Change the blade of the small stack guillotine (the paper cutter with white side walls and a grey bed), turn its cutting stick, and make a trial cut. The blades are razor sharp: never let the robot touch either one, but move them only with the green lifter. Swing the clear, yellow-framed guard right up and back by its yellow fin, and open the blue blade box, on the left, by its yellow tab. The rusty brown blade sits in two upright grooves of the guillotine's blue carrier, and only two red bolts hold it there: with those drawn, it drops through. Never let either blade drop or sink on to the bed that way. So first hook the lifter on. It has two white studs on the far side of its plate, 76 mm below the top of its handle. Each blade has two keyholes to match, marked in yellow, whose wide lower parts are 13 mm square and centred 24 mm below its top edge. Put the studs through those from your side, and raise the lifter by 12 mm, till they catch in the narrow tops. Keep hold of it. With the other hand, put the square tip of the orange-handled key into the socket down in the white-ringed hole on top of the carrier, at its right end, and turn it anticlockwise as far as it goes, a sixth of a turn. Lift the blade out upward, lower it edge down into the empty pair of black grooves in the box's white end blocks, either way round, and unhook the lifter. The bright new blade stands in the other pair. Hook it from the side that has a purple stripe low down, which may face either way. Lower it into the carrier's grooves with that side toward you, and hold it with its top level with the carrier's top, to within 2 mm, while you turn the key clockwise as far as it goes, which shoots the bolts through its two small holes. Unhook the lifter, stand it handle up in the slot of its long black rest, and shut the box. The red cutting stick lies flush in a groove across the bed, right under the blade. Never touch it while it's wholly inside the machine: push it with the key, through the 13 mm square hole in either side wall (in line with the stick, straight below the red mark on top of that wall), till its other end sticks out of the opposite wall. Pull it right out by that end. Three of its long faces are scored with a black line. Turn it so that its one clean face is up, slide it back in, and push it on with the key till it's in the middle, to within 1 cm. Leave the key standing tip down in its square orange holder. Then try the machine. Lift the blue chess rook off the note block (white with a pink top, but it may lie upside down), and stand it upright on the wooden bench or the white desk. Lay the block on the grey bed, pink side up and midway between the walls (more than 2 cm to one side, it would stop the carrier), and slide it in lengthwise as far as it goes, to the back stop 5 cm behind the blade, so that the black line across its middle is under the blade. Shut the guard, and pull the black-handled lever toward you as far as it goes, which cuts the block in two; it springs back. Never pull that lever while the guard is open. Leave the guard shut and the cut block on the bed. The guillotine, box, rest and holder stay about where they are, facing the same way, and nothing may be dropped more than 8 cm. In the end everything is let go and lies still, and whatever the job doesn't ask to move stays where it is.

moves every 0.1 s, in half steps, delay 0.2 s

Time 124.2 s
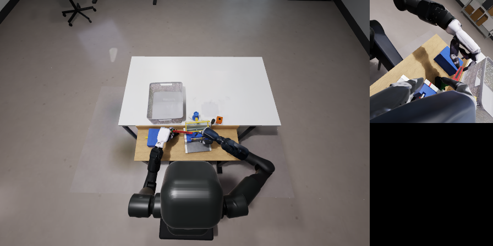C566 R521729323416552484455450574030e616719273 L481745343552567553510433574011e441765247

R510504504477520531500 L511460509530500530493
R511506509479520530500 L513458504530500530493
R513508510479522530500 L516456501531502528493
R511512514479522530500 L517456500534504528493
R510516516476522530500 L517456497532504530493
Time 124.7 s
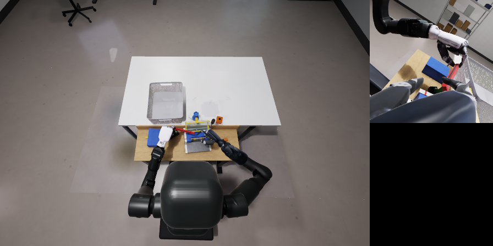C566 R524728326404526493482456588030e615728266 L482737344533563570528422556011e438763251

R508518520476522530500 L518456496531504528493
R508520523477524528500 L521454493532504527493
R507526524477524528500 L523456492532504527493
R503528525477524528500e472534489 L524458487532506527493e465482527
R501522516484514518500e486516497 L524458485532506527493e460480528
